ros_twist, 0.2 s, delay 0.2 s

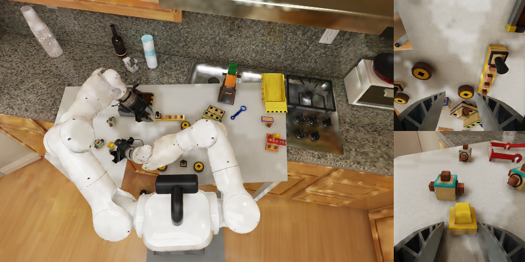R 374 349 26, 42 76 -50, 87 -49 -1, 44. L 481 141 146, -2 -50 -87, 100 1 -3, 36. Camera -117 -39 1085, 48 -3 -88, -3 -100 2

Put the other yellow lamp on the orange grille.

right_twist: {linear: {x: 0.000, y: 0.002, z: 0.000}, angular: {x: -0.01, y: 0.00, z: 0.00}}
right_gripper: {position: 0.000}
left_twist: {linear: {x: 0.000, y: 0.000, z: 0.000}, angular: {x: 0.00, y: 0.00, z: 0.00}}
left_gripper: {position: 0.037}
